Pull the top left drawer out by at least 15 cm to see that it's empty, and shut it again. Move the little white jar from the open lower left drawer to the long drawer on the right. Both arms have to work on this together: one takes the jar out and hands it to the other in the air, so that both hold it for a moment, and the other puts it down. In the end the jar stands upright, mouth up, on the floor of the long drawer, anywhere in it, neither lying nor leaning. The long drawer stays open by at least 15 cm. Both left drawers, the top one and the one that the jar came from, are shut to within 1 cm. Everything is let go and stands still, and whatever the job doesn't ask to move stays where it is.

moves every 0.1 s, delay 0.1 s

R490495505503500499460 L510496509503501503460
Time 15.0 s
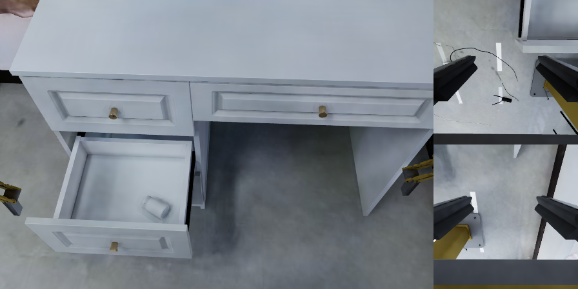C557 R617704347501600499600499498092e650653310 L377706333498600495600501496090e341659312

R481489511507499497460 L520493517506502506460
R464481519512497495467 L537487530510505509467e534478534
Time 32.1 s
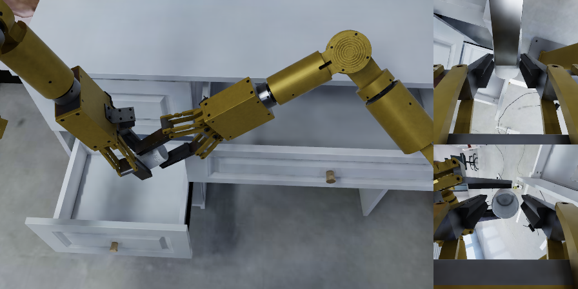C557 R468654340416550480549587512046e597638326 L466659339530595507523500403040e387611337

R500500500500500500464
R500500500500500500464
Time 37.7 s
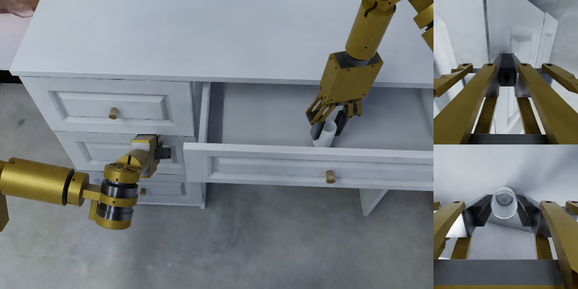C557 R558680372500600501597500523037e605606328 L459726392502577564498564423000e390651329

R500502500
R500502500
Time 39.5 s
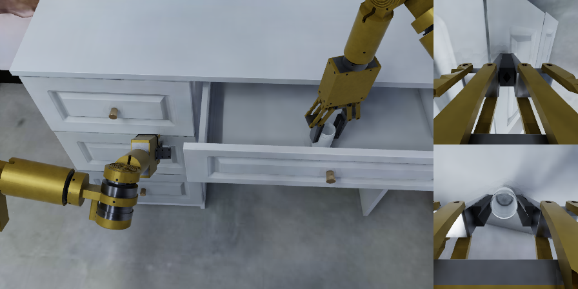C557 R558683372500600501597500523037e606608328 L459726392502577564498564423000e390651329

R500500500500500500528
R500500500500500500509
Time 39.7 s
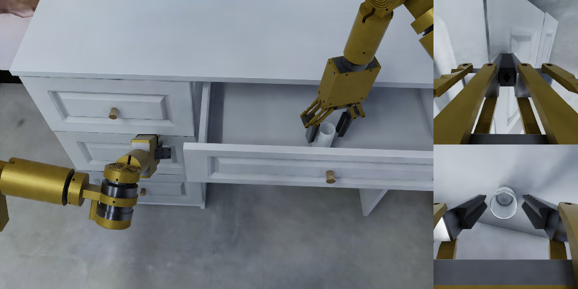C557 R558683371500600501597500523062e606608328 L459726392502577564498564423000e390651329

hold
hold
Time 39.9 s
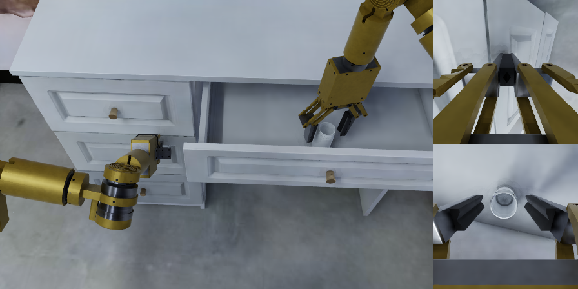C557 R558683371500600501597500523066e606608328 L459726392502577564498564423000e390651329

hold
R500489500 L497496489497500500500
R500479500 L495491478495500500500
R499463499 L482484469491500499500
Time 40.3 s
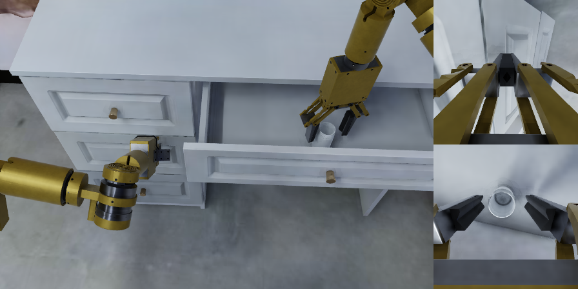C557 R559681371500600500597500523066e605607328 L458725389501578562497562422000e389650329

R499451497 L468481463487500499500
R498444492 L452481470487500499500
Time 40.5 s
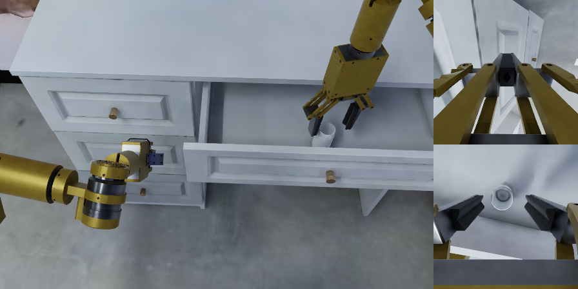C557 R559673371501600500597499523066e604602327 L453722381501583555497555417000e385649330

R497442487 L441482477487500499500
R498453489 L447486485489499500500
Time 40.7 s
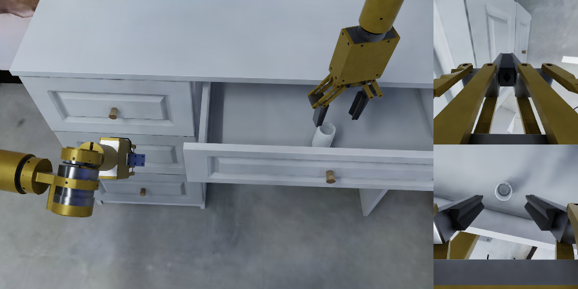C557 R559665369501600500597499522066e602596326 L446719376502587549496549413000e378647331

R498465491 L460489491492498500500
R499482495 L480495496497499500500e485501495
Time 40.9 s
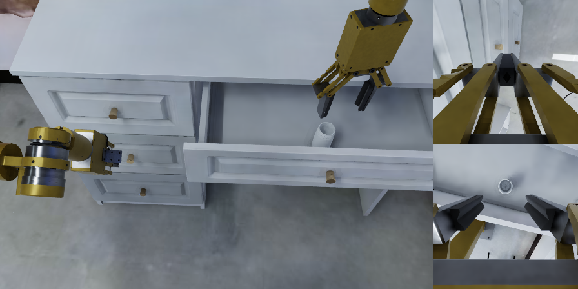C557 R559653366500600501597500523066e600589324 L433716372501592539496539408000e367643330

R499494499 L493498500e496505497
L500501498
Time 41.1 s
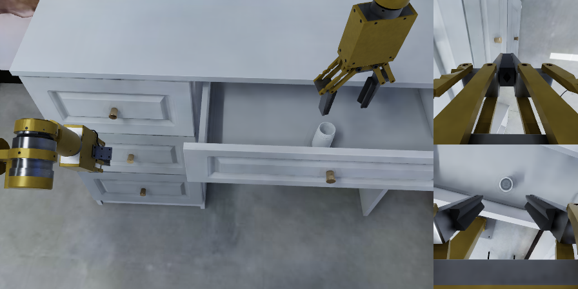C557 R559650366500600501597500523066e599587323 L429715372501592538497538408000e364643329

hold
hold
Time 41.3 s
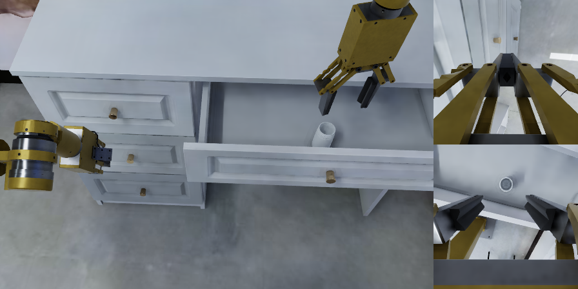C557 R559650366500600501597500523066e599587323 L429715372501592538497538408000e364644329

hold
hold
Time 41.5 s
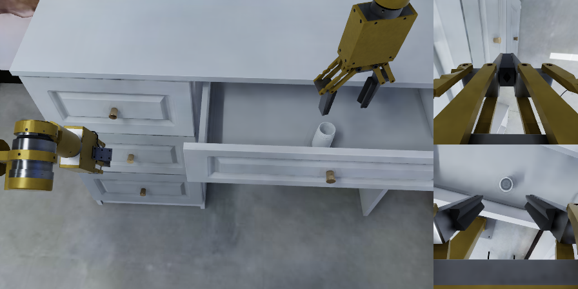C557 R559650366500600501597500523066e599587323 L429715372501592538497538408000e364644329

hold
hold
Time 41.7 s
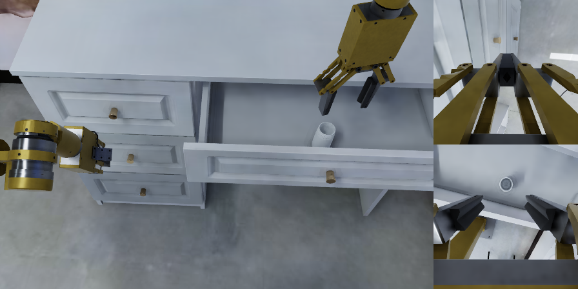C557 R559650366500600501597500523066e599587323 L429715372501592538497538408000e364644329

hold
hold
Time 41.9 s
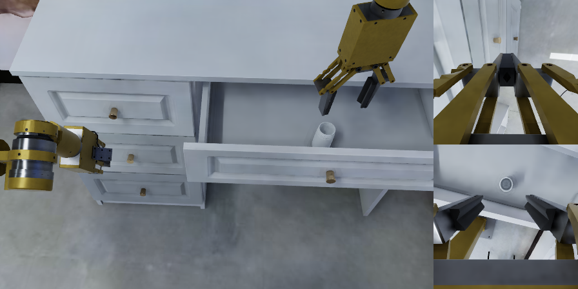C557 R559650366500600501597500523066e599587323 L429715372501592538497538408000e364644329

hold
hold
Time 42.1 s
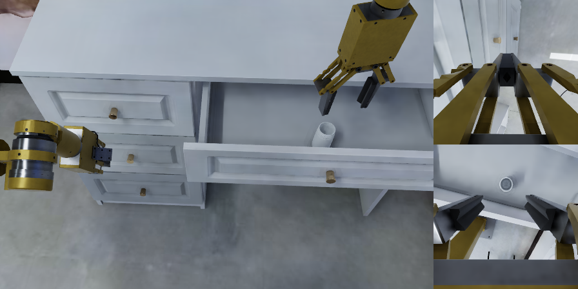C557 R559650366500600501597500523066e599587323 L429715372501592538497538408000e364644329

hold
hold
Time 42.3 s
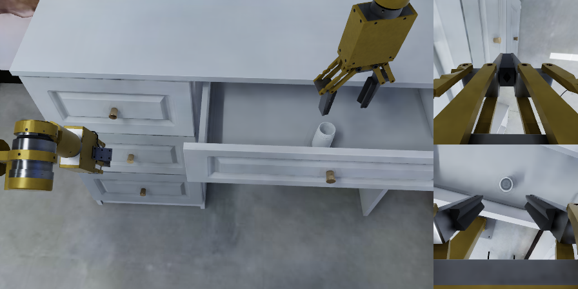C557 R559650366500600501597500523066e599587323 L429715372501592538497538408000e364644329

done
